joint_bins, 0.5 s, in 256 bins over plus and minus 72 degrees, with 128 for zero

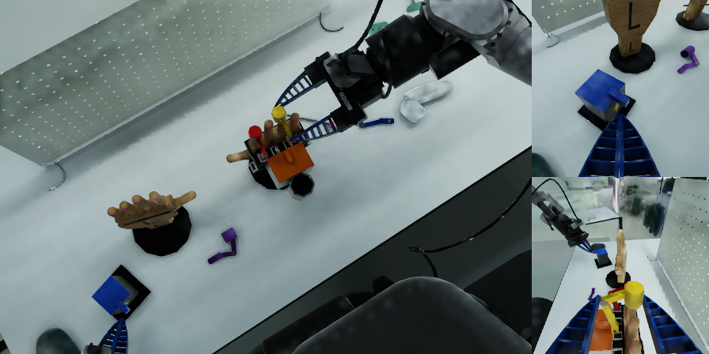R joints -38 -72 42 -83 29 -65 -9, 380 -153 274, 6 94 -34, 100 -7 -1, 53. L joints 31 69 -19 -110 -10 -14 45, 256 285 77, 64 -51 -57, -62 -79 0, 0. Camera 189 9 1055, 17 -10 -98, -53 -85 0

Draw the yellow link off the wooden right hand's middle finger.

109 112 141 126 167 122 143 122 128 128 128 128 128 128 128 0
